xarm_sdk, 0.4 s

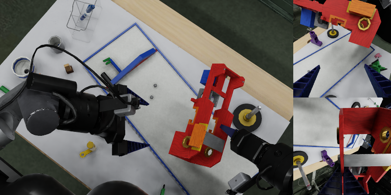R 393 -52 205, 7 71 -70, -25 69 68, 5. L 291 107 202, 46 -69 -56, -79 -61 9, 102. Camera 146 -2 1197, 19 14 -97, 59 -81 0
right.set_servo_cartesian([393.1, -51.8, 204.5, 135.7, 13.4, -172.5])
right.set_gripper_position(42)
left.set_servo_cartesian([290.9, 106.8, 201.6, 171.1, -55.5, -45.1])
left.set_gripper_position(839)

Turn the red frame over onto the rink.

right.set_servo_cartesian([385.1, -51.4, 182.2, 151.8, 16.6, -161.4])
right.set_gripper_position(0)
left.set_gripper_position(849)
